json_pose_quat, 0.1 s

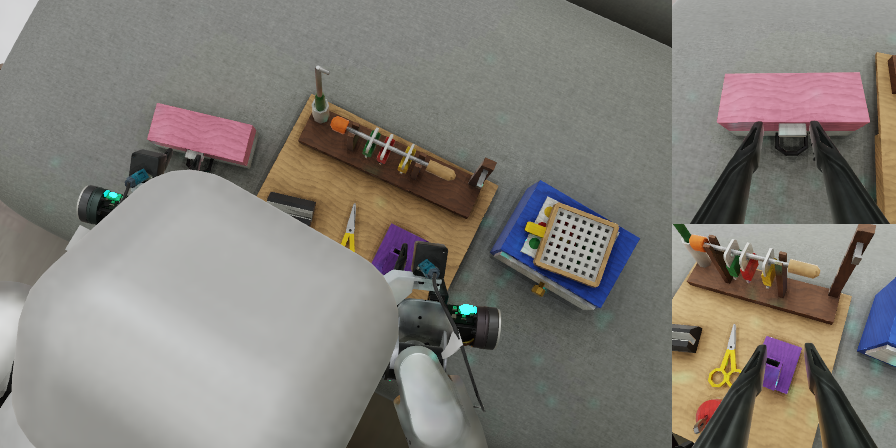R 253 -76 128, 72 30 -63, 39 -92 0, 25. L 225 214 66, 84 21 -50, 27 -96 5, 32. Camera 114 -53 1007, 14 8 -99, 49 -87 0
{"right": {"position": [0.253, -0.076, 0.128], "rotation": [0.087, -0.884, -0.176, -0.423], "gripper": 0.025}, "left": {"position": [0.225, 0.214, 0.066], "rotation": [0.044, -0.855, -0.130, -0.500], "gripper": 0.032}}

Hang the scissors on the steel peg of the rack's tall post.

{"right": {"position": [0.249, -0.038, 0.100], "rotation": [0.066, -0.931, -0.175, -0.315], "gripper": 0.026}, "left": {"rotation": [0.044, -0.856, -0.130, -0.499], "gripper": 0.033}}
